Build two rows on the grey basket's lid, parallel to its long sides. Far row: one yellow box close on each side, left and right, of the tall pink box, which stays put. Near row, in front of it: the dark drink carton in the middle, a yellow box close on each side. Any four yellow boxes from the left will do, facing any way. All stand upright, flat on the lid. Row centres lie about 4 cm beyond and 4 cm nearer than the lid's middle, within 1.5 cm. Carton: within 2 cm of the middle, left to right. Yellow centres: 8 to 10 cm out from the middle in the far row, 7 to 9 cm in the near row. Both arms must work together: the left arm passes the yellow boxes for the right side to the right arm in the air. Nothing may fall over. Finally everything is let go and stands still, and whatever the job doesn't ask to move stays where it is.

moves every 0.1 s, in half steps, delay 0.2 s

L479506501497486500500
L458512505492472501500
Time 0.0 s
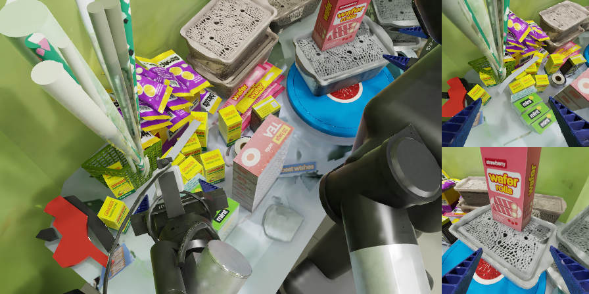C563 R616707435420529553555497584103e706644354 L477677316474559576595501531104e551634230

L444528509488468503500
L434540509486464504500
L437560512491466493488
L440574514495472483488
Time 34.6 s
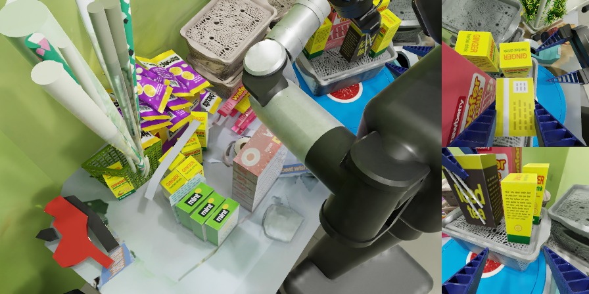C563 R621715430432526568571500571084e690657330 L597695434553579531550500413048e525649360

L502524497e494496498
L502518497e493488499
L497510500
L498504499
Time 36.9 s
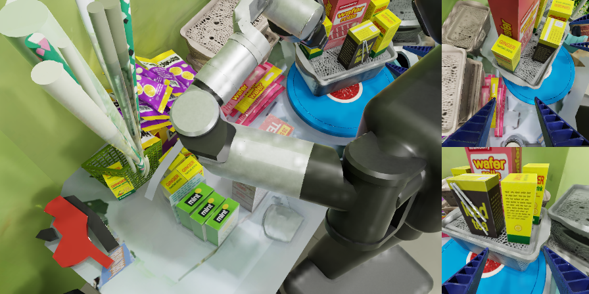C563 R621715430432526568571500571084e690657330 L550684415534578552584500445060e493642328

L413556474500432497500
L418562478498432496500
L423564478497432495500
L421564478495430496500e514556501
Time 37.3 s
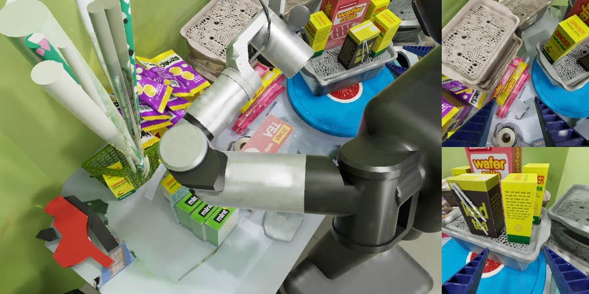C563 R621715430432526568571500571084e690657330 L529693411505577563600498495060e489647316

L426564477495432493500e521562509
L426562477496430492500
L424560473495430493500
L427562470494430495500
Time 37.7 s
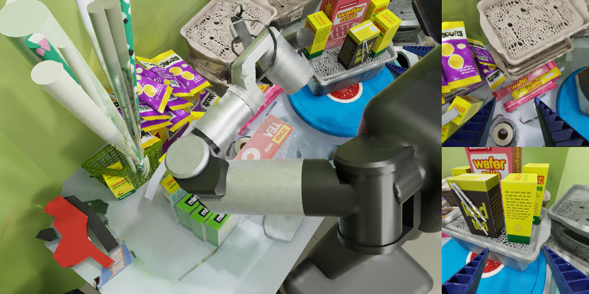C563 R621715430432526568571500571084e690657330 L511705406475579556588494547060e492657316

L431558455490430497500
L440554440487430497500
L447548435488432498506
L454546436490436500506
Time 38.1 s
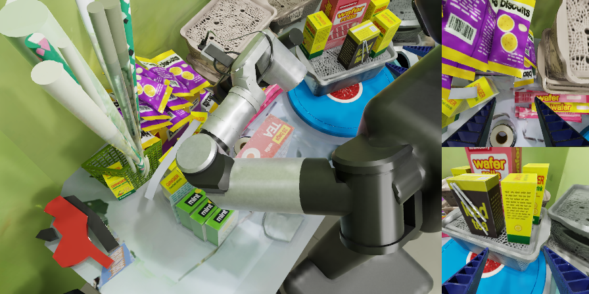C563 R621715430432526568571500571084e690657330 L496717399453582533551495586060e496664320

L464538451494452498500e501494508
L475530465497466498500e492484504
L481512482499482502500
L495504493
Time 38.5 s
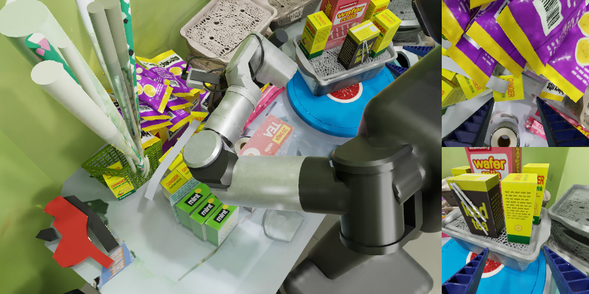C563 R621715430432526568571500571084e690657330 L486726386446584506510499600066e498666323

L500500497
hold
L504518495
L505534494499502502500
L507544495
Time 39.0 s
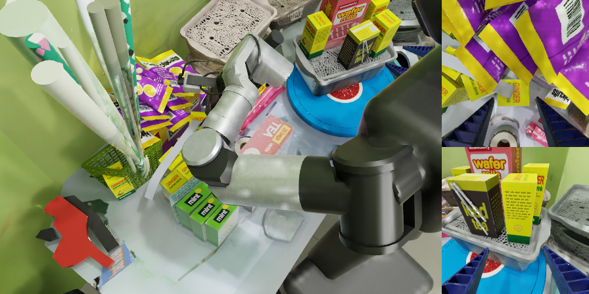C563 R621715430432526568571500571084e690657330 L486727386446584505508499600066e498666323

L504542498e499496502
L502538497e496490505
L497530498
L498518499500500500479
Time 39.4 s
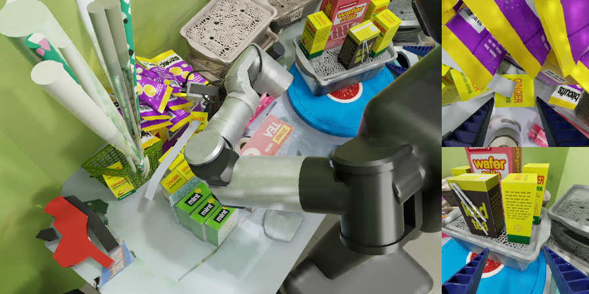C563 R621715430432526568571500571084e690657330 L487735385446584505509500600066e499667323

L503506500500500500479
L502502501500500500488e495488506
L502502501500500500489e495488506
L500502500500500500489
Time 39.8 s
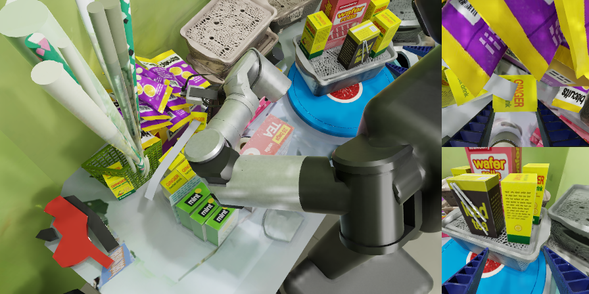C563 R621715430432526568571500571084e690657330 L486738385445584505508500600056e498667323

hold
hold
hold
L518500496
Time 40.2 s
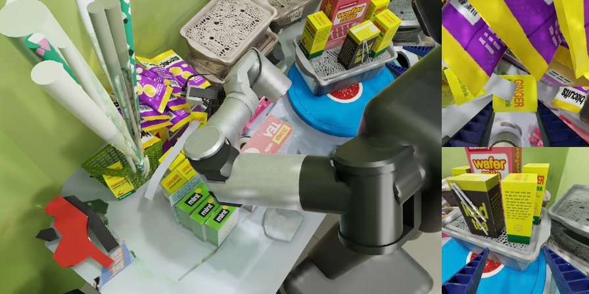C563 R621715430432526568571500571084e690657330 L486738385445584505508500600056e498666324

L535498495
L546496493
L547494492e502490517
L540474501500518500490e487468507
L527452511499538502490
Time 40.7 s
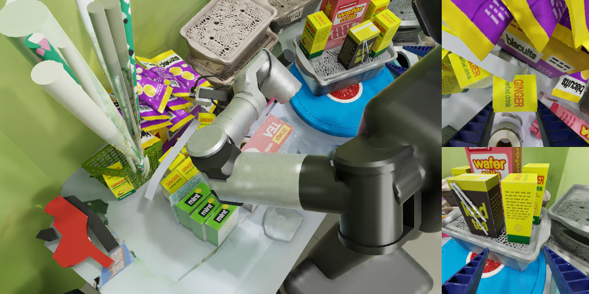C563 R621715430432526568571500571084e690657330 L495738383446584504507500600056e498665324

L525432520500554500490
L536420526501568498490
L542418531501572498490
L551424533500572500490e475430477
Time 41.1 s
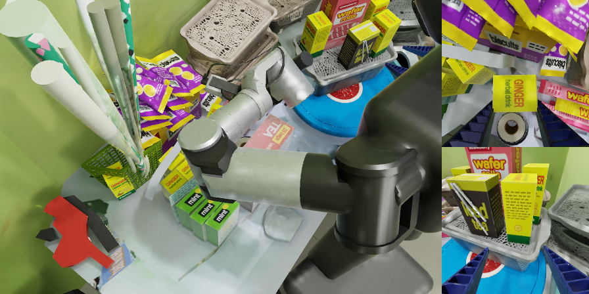C563 R621715430432526568571500571084e690657330 L500727386450584520539501592056e494658323

L557430538501572498490e481440482
L560434537501572498490
L567438541503570500490
L572438544503570500490
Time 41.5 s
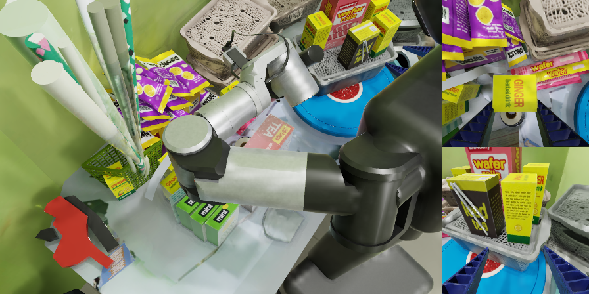C563 R621715430432526568571500571084e690657330 L512713393469585542582501558056e489645318

L576440545502570497490
L575440547504570498490e503492515
L578448547504568498490e509504527
L585454547502568497490
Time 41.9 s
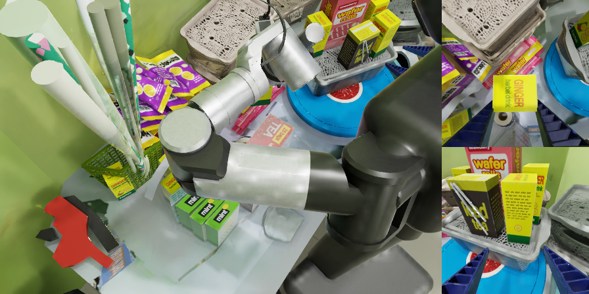C563 R621715430432526568571500571084e690657330 L528701401497585552600500506056e489638318

L581462546504570498490
L581468546504570498490
L579480542503568500490
L578484544503568500490e548518581
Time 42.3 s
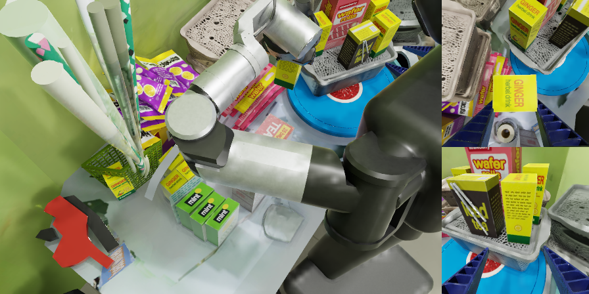C563 R621715430432526568571500571084e690657330 L547693410526584547588499452056e492639327

L583492543500564500490e562520590
L592494545498560499490
L573498537500538500490
L553502529500516500490
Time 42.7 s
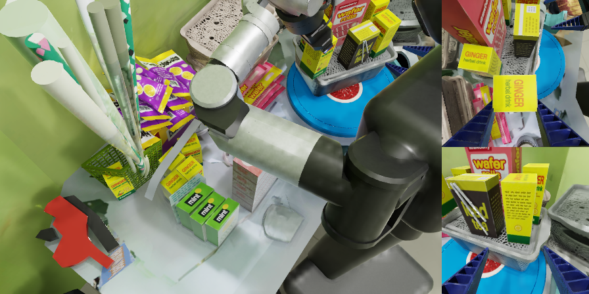C563 R621715430432526568571500571084e690657330 L565691419547584529552500415056e502642343

L526504513499508502490
L509500502
hold
hold
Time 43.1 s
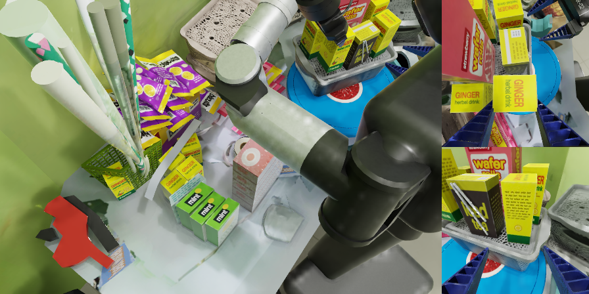C563 R621715430432526568571500571084e690657330 L574692424550584522540500408056e511642352

hold
L501514498
L502528497
L502532497
L504528498
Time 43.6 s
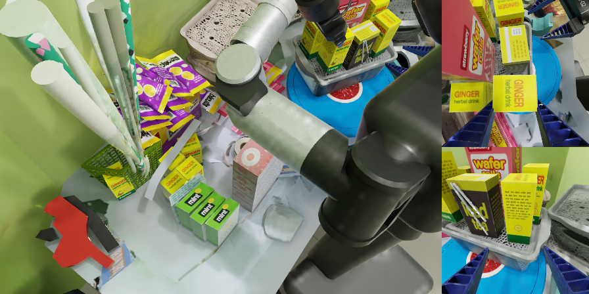C563 R621715430432526568571500571084e690657330 L574693423550584522540500408056e511642352

L503520500
L503514500
L502506501
hold
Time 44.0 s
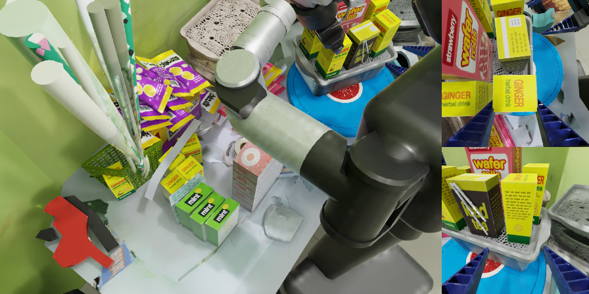C563 R621715430432526568571500571084e690657330 L574698423550584522540500408056e511645352

hold
hold
L502502501500500500514
L500500500500500500513
L485486493500500500511
